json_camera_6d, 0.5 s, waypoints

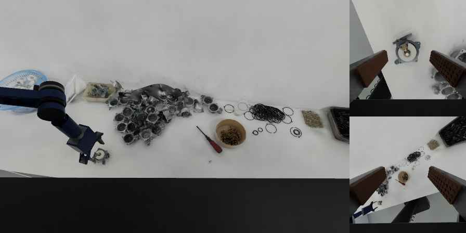R 502 -50 355, -7 -6 100, 76 64 9, 75. L -342 159 739, -1 52 85, 26 -82 50, 75. Base. Head 0 58. Camera 778, 0 -52 -85
{"right": {"position": [0.502, -0.050, 0.355], "rotation": [0.642, -0.766, 0.004, 0.763, 0.640, 0.092], "gripper": 0.075}, "left": {"position": [-0.342, 0.159, 0.739], "rotation": [-0.964, -0.229, 0.133, 0.265, -0.822, 0.504], "gripper": 0.075}, "base": [0.000, 0.000, 0.000], "head": [0.000, 1.010]}

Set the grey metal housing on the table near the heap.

{"right": {"position": [0.502, -0.050, 0.355], "rotation": [0.643, -0.766, 0.005, 0.763, 0.640, 0.090], "gripper": 0.075}, "left": {"position": [-0.344, 0.180, 0.766], "rotation": [-0.964, -0.229, 0.133, 0.265, -0.822, 0.504], "gripper": 0.075}, "base": [0.000, 0.000, 0.000], "head": [0.000, 1.009]}
